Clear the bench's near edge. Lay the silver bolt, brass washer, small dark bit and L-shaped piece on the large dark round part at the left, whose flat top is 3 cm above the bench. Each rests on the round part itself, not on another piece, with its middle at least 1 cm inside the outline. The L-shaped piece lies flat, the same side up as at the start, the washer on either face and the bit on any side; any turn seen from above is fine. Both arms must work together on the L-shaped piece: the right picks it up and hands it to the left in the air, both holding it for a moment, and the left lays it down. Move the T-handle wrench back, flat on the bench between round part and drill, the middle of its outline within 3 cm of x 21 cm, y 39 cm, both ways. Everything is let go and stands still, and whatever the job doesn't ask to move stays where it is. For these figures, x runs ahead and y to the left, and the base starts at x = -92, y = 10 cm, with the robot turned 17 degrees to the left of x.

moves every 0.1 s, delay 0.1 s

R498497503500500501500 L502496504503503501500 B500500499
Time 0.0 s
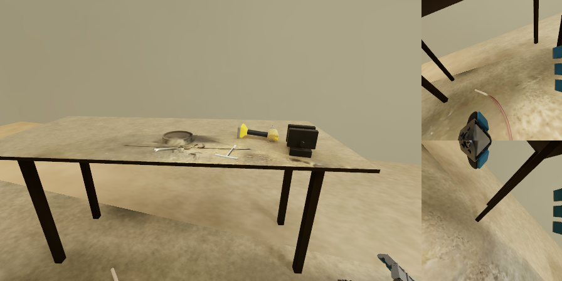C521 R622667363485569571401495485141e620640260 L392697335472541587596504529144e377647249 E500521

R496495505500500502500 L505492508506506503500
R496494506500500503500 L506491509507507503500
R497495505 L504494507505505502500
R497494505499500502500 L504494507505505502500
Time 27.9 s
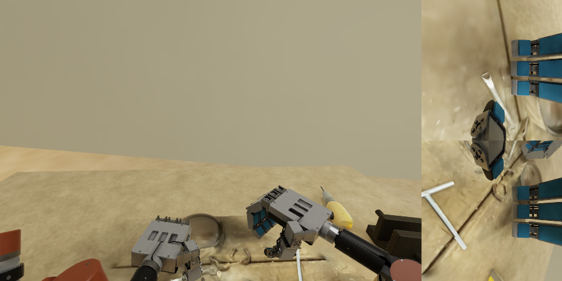C521 R537618352485598510515512402029e652598294 L482635345497600496461503592022e404603303 E500521

L499505499
L499504500e498510496
L499504500e499510495
L500505499
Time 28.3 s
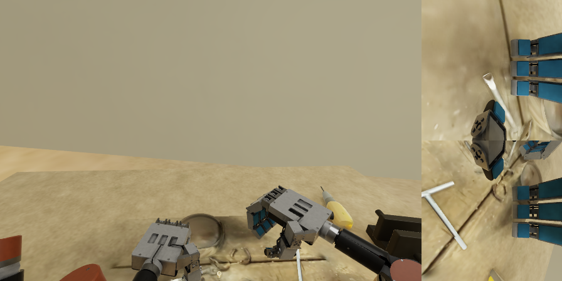C521 R537618352485598510515512402029e652598294 L482637345497600496461503592021e404606302 E500521

L500503500
L500503500
L500503500
L499502500
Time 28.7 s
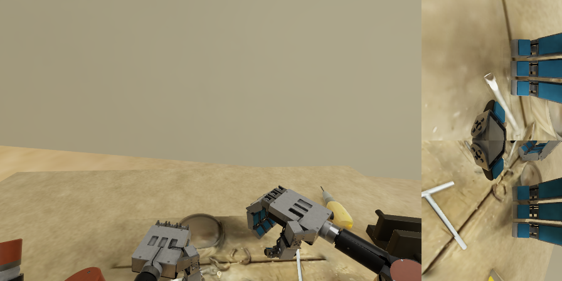C521 R537618352485598510515512402029e652598294 L482639345497600496461503592021e404607302 E500521

L499502500
L500502500
L500502500
hold
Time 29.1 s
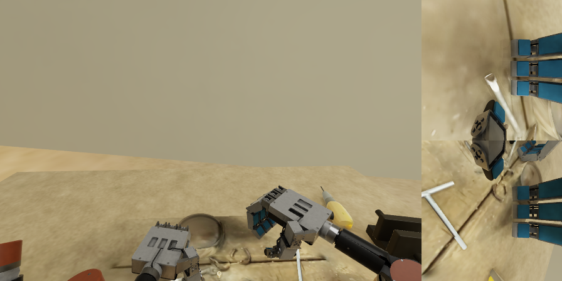C521 R537618352485598510515512402029e652598294 L482640345497600496461503592021e403607302 E500521

L500501500500500500495
L500502500500500500495
L500502500
L500502500
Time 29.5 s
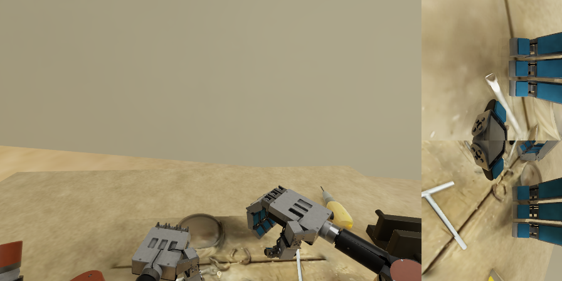C521 R537618352485598510515512402029e652598294 L482640345497600496461503592015e403608301 E500521

L500502500
L500502500
hold
hold
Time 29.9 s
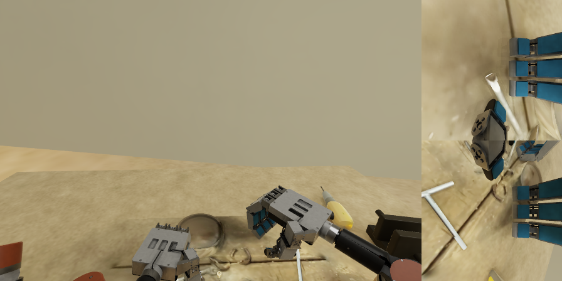C521 R537618352485598510515512402029e652598294 L482641345498600496461503592015e403608301 E500521

hold
hold
L499501499499500500484
L499502499499500500484
L500501500
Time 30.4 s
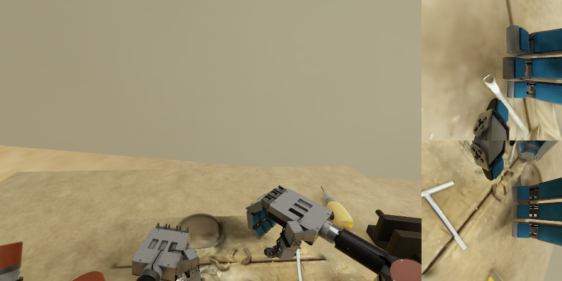C521 R537618352485598510515512402029e652598294 L482641345498600495461503592000e403608301 E500521

hold
L499476500
L500452500
L501466501
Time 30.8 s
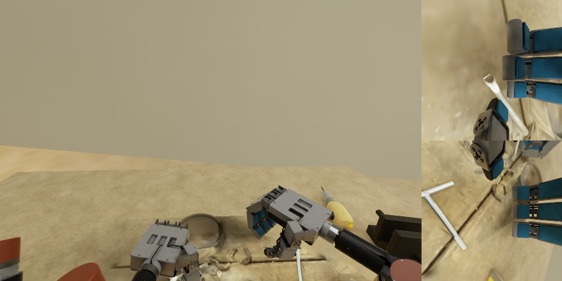C521 R537618352485598510515512402029e652598294 L481635344497600494461504592000e404606302 E500521

L501490500
hold
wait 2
L502499503e501501499
L506499510500502500500e500505498
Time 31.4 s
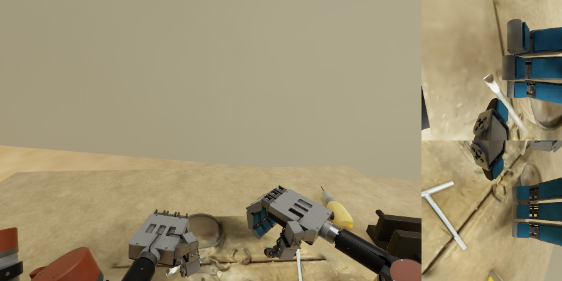C521 R537618352485598510515512402029e652598294 L482629345498600495461504592000e404603304 E500521

L509499519499504500500e498510496
L509500527498505500500e497514495
L506501533499506500500e496516494
L502501536500505500500e495516493
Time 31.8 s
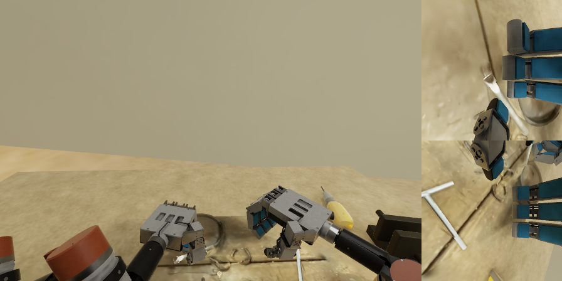C521 R537618352485598510515512402029e652598294 L486629354496600495468504595000e404607302 E500521

L498502534500503499500e496514494
L495503528501502499500e496512495
L495502518e497508496
L498501507e499503499
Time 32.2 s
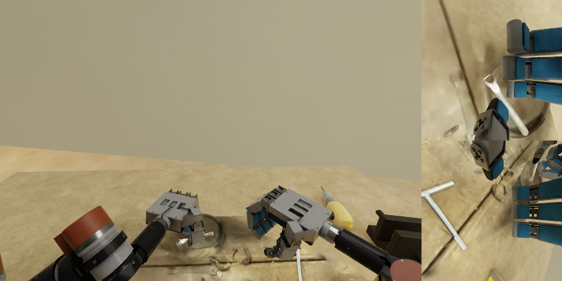C521 R537618352485598510515512402029e652598294 L485629367496600496473503596000e402612300 E500521

hold
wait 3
L500501500
L500503500
L500503500
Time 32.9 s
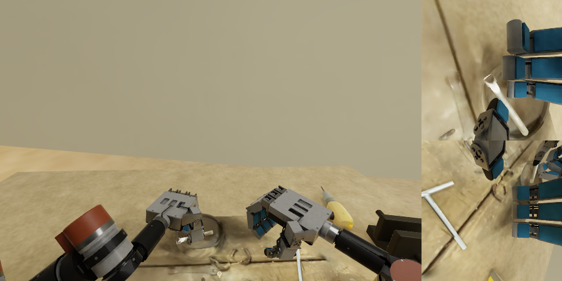C521 R537618352485598510515512402029e652598294 L485630368497600496472503596000e402613299 E500521

L499503500
L499503500
L500502500
L500502500500501500500e495496503
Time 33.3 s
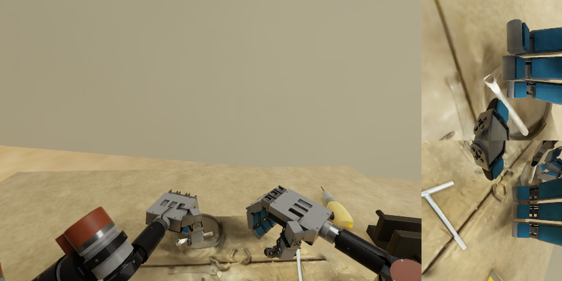C521 R537618352485598510515512402029e652598294 L485631368497600496472503596000e402613299 E500521

L500503500e495496503
L499502501
L499502500
L499502500
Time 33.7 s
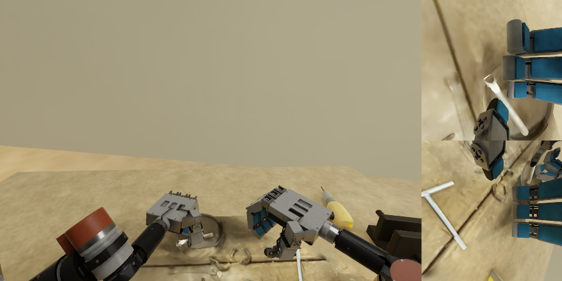C521 R537618352485598510515512402029e652598294 L485632368497600496473503596000e401612300 E500521

L500502500
L500503500
L499503500
L499501500
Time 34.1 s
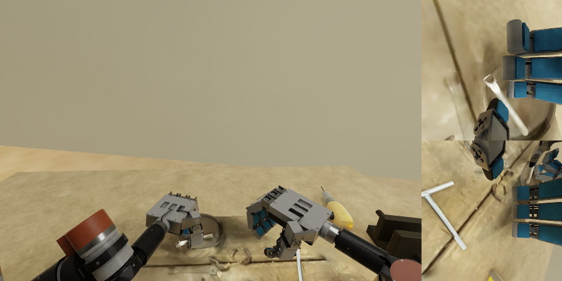C521 R537618352485598510515512402029e652598294 L485633368497600496473503596000e401613300 E500521

hold
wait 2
L500500501500500500519
L500500501500500500519
L500499500500500500511
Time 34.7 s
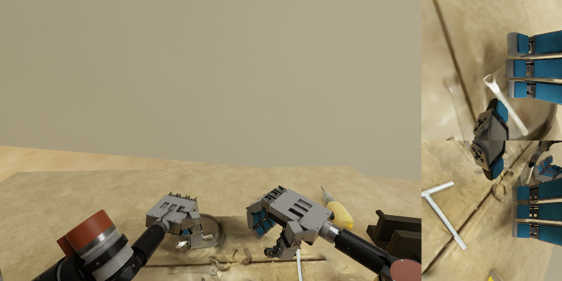C521 R537618352485598510515512402029e652598294 L484633368496600496473503596011e400613299 E500521

hold
hold
hold
L500484500500500500514
